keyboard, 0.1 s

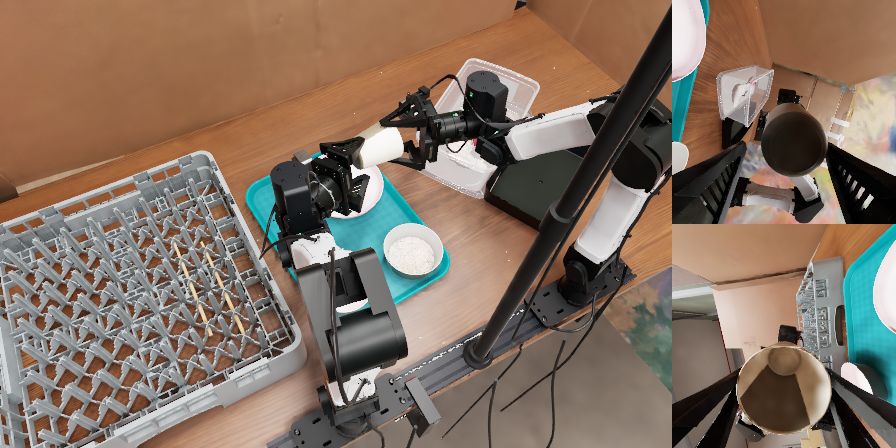R 95 708 634, -97 4 -23, 7 99 -11, 75. L 46 712 587, 63 8 77, -16 -96 23, 82. Camera 941, 0 84 54, 100 0 0

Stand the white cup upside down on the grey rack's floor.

R> x40 L> x13
